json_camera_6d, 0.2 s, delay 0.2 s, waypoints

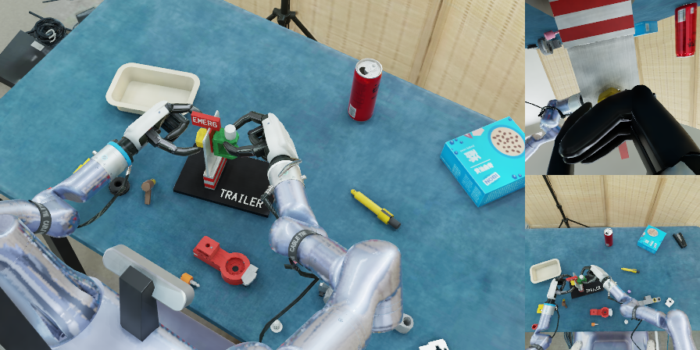R -61 -71 1224, -95 -25 18, 31 -77 56, 31, tips -23 93 114, -43 117 139, -31 76 72, -48 78 65, -63 79 55. L -121 -74 1250, 97 19 -16, 24 -90 36, 48, tips 12 89 122, 31 127 142, 28 79 84, 44 75 72, 59 76 62. Camera 1135, 0 -55 -83
{"right": {"position": [-0.061, -0.071, 1.224], "rotation": [0.003, -0.582, -0.813, 0.307, -0.773, 0.555], "gripper": 0.031, "thumb": [-0.023, 0.093, 0.114], "index": [-0.043, 0.117, 0.139], "middle": [-0.031, 0.076, 0.072], "ring": [-0.048, 0.078, 0.065], "little": [-0.063, 0.079, 0.055]}, "left": {"position": [-0.121, -0.074, 1.250], "rotation": [0.075, 0.389, 0.918, 0.238, -0.901, 0.362], "gripper": 0.048, "thumb": [0.012, 0.089, 0.122], "index": [0.031, 0.127, 0.142], "middle": [0.028, 0.079, 0.084], "ring": [0.044, 0.075, 0.072], "little": [0.059, 0.076, 0.062]}}

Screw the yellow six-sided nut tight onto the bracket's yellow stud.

{"right": {"position": [-0.060, -0.072, 1.224], "rotation": [0.005, -0.582, -0.813, 0.304, -0.774, 0.556], "gripper": 0.000, "thumb": [-0.024, 0.092, 0.116], "index": [-0.043, 0.117, 0.139], "middle": [-0.031, 0.076, 0.072], "ring": [-0.048, 0.078, 0.065], "little": [-0.063, 0.079, 0.055]}, "left": {"position": [-0.120, -0.073, 1.249], "rotation": [0.060, 0.448, 0.892, 0.239, -0.874, 0.423], "gripper": 0.023, "thumb": [0.010, 0.093, 0.116], "index": [0.031, 0.119, 0.140], "middle": [0.028, 0.079, 0.084], "ring": [0.044, 0.075, 0.072], "little": [0.059, 0.076, 0.062]}}
